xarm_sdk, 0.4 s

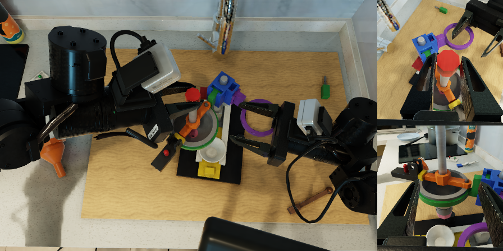R 403 23 216, 2 100 2, 100 -2 -4, 60. L 389 116 295, 56 -70 -44, -79 -61 -4, 22. Camera 194 62 706, 34 10 -93, 27 -96 0
right.set_servo_cartesian([402.9, 23.4, 215.9, -60.9, -87.6, -30.1])
right.set_gripper_position(551)
left.set_servo_cartesian([389.0, 115.7, 295.0, -175.1, -63.7, -57.1])
left.set_gripper_position(200)

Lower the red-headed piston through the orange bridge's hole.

right.set_servo_cartesian([402.9, 23.4, 216.1, -59.7, -87.6, -31.3])
right.set_gripper_position(555)
left.set_servo_cartesian([390.1, 116.1, 282.8, -175.0, -63.8, -57.1])
left.set_gripper_position(72)
